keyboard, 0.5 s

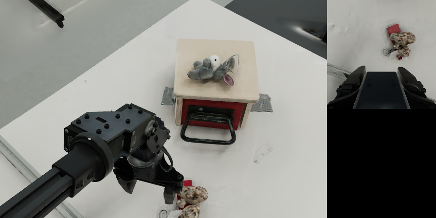R -19 480 214, 7 100 -2, 95 -7 -30, 53. Camera 597, 0 80 59, 100 0 0

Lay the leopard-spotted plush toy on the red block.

> z3
